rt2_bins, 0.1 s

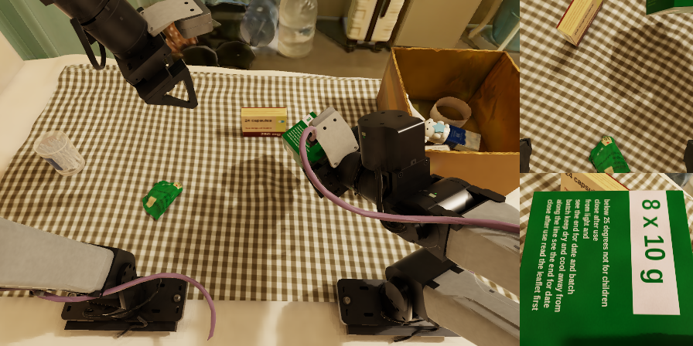R 243 -109 122, 75 35 -56, 57 -77 28, 69. L 271 129 262, 19 -38 -91, -87 -50 3, 88. Camera -70 -3 548, 53 2 -85, 2 -100 -1

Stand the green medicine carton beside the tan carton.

0 128 136 133 122 111 141 75 126 122 126 128 126 124 0
